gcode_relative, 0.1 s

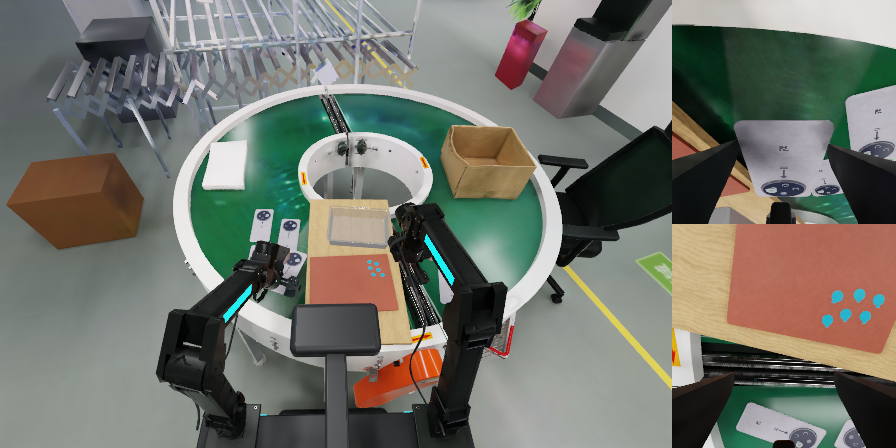R 362 -192 154, 0 0 -100, 96 26 0, 83. L 365 177 81, 41 -13 -90, 33 94 1, 73. Camera -104 27 922, 64 -2 -76, -1 -100 2

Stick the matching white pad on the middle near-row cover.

T1 G91 G1 X0.0 Y0.0 Z0.0 A0.0 B0.0 C0.0 S83.5
T2 G91 G1 X-0.7 Y1.1 Z-9.9 A0.0 B0.0 C3.2 S58.3
